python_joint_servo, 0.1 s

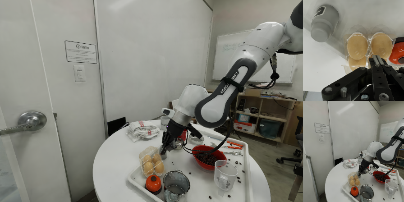R joints -11 59 24 -99 -15 172 -37, 685 203 105, 26 32 -91, -78 63 0, 0. Camera 411 615 480, 62 -74 -25, -76 -64 2
arm.servo_j([-0.183, 1.037, 0.427, -1.731, -0.260, 3.008, -0.643])
arm.gripper.move(0.000)

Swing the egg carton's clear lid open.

arm.servo_j([-0.130, 1.060, 0.434, -1.606, -0.247, 2.922, -0.618])
